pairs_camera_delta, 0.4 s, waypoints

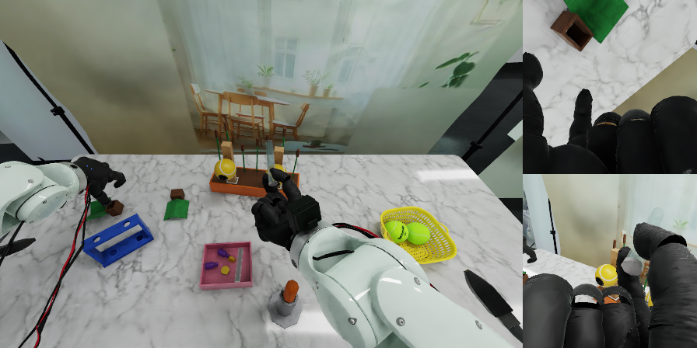R 18 -3 413, -5 -93 37, 59 -33 -73, 10, tips 12 -131 195, 5 -152 185, -10 -130 105, 7 -131 92, 23 -123 99. L -444 58 626, -16 69 70, -12 -72 68, 50, tips -38 113 208, -40 180 193, -21 130 100, -12 126 85, 11 123 92. Camera 611, 0 -68 -74

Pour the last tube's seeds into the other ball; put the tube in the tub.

R: position x=-14 y=-11 z=-24 rotation rx=+11.1 ry=+2.7 rz=-7.9 grip=-10 thumb thumb_x=+0 thumb_y=+0 thumb_z=+0 index index_x=+0 index_y=+0 index_z=+0 | L: position x=-22 y=+9 z=+22 rotation rx=+0.1 ry=-4.0 rz=+0.2 grip=+3 index index_x=+1 index_y=-1 index_z=+0 little little_x=+0 little_y=+0 little_z=+0
